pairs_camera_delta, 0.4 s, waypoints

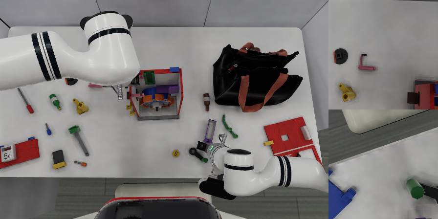R 146 124 821, -1 1 100, -96 -27 -1, 13. L -112 -66 646, -13 6 99, 99 -7 13, 15. Camera 866, 0 -25 -97

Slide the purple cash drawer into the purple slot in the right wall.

R: position x=+7 y=-4 z=-10 rotation rx=-2.4 ry=-7.3 rz=+15.1 grip=-13 | L: position x=+0 y=+0 z=+0 rotation rx=+0.1 ry=-0.1 rz=+0.0
